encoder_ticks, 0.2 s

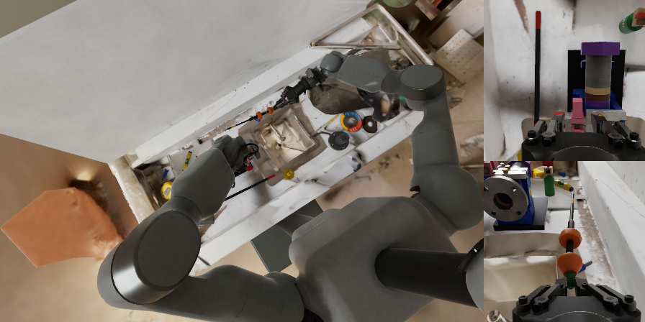R joints 15 46 -90 49 68 24 -62, 562 -192 96, 5 78 -62, 100 -6 0, 13. L joints 112 69 -57 -110 105 -25 -28, 399 113 209, -1 -9 -100, 100 -4 0, 40. Camera 264 182 1069, 16 -9 -98, -52 -85 0
2218,2571,1020,2606,2824,2319,1342,13,3322,2828,1398,796,3237,1760,1725,40

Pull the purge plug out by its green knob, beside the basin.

2189,2634,1024,2619,2816,2298,1407,0,3322,2828,1398,796,3237,1760,1725,40
